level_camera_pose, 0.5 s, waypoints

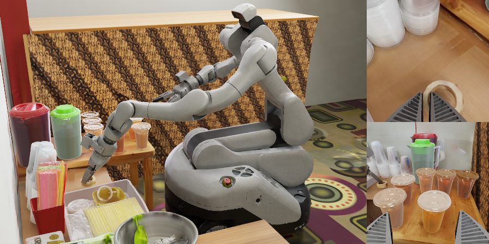R -124 670 2114, -80 37 -48, -51 0 86, 102. L -414 849 1603, -49 85 17, 33 0 94, 10. Base. Camera 908, 0 34 94, 100 0 0
R469668779420537452449500586102 L396712651451585517533500594010 B500500500

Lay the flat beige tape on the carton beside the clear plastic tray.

R469668779420537452448500586104 L395717653451585518533500594005
